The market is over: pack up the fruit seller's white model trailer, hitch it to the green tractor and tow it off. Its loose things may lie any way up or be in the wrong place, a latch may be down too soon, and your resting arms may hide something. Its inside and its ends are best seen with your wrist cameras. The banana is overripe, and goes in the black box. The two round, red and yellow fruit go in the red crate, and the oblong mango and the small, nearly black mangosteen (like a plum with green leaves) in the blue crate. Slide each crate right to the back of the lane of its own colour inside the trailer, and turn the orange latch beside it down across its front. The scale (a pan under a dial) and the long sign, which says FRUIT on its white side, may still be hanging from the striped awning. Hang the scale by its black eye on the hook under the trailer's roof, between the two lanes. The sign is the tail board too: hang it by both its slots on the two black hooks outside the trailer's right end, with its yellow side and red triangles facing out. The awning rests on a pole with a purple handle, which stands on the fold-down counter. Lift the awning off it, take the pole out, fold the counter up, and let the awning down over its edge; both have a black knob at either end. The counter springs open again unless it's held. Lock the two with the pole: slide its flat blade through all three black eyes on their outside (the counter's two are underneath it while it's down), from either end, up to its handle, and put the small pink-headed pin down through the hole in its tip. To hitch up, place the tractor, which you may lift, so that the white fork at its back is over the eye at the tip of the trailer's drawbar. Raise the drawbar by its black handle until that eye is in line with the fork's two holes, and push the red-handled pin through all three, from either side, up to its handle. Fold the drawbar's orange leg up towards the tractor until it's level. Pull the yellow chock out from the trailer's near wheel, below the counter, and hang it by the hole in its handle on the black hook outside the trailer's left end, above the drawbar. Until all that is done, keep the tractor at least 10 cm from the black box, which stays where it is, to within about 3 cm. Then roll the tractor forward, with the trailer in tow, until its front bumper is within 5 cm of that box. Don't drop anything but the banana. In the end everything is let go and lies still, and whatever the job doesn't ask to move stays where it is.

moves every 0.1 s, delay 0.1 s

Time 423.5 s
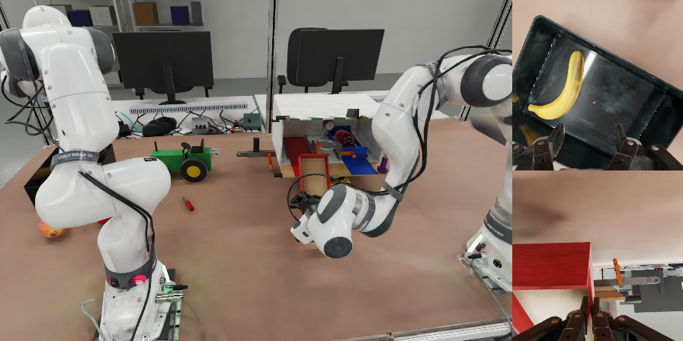C533 R544657459492525597400498493004e619546414 L320637512499600501561501421059e392534422

R517485496502503496496
R516487496501503496496
R515487496501503496496
R515487496501503496496
R515487496501503496496
R515487496501503496496
R514487496501503496496
R514487496501503496496
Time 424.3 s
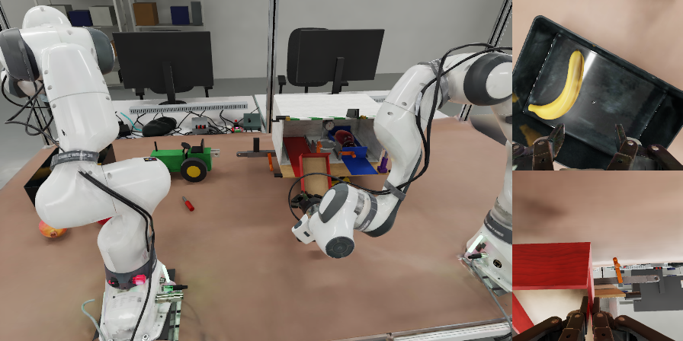C533 R545657459493524597400499493004e620545413 L320637512499600501561501421059e392534422

R512487496501502497496
R510489496501501497496
R510490496501501498496
R510490496
R509490496
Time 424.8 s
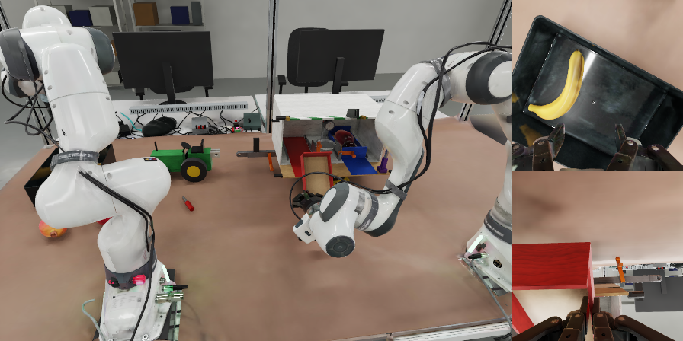C533 R546656459494524597400500494004e620544413 L320637512499600501561501421059e392534422

R509490496
R509490496
R509490496
R508490496
R507491497
R505493499
R504496501
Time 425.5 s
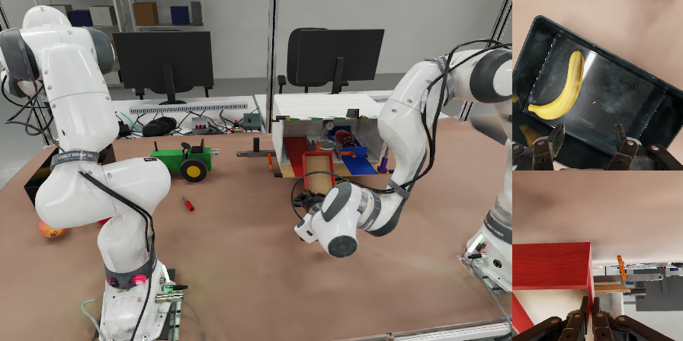C533 R547654457494524597400500494004e621543412 L320637512499600501561501421059e392534422

R503497502
R503498501
R502498501
R502498500
R502498500
R502498500
R502498500
R502498501
R501498501
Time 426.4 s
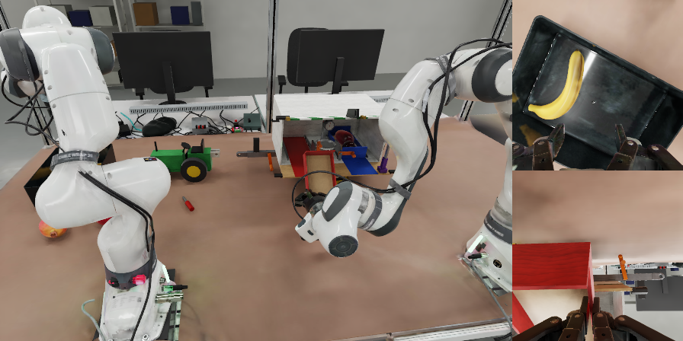C533 R548654457495524597400501495004e621542412 L320637512499600501561501421059e392534422

hold
hold
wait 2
R498497503494500499496
R495493505487500499496
R491489509478500499496
